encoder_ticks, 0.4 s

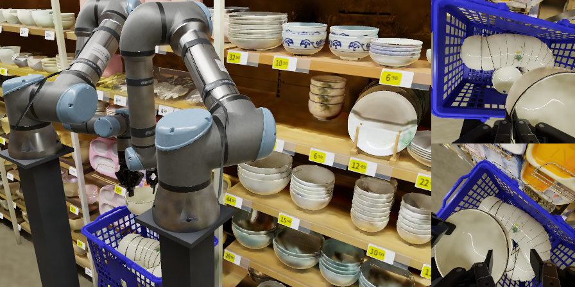R joints -29 -150 -119 15 97 24, 348 121 -237, 2 30 -95, 62 -75 -22, 54. L joints -71 -149 -142 8 84 13, 302 240 -260, -18 -18 -97, 13 -98 15, 4. Camera -569 -807 485, 75 55 -38, 59 -80 0
1719,346,690,2217,3155,2320,54,1243,356,434,2136,3004,2197,4

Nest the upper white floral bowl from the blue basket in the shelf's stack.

1714,386,663,2202,3156,2316,88,1243,357,434,2136,3004,2198,0
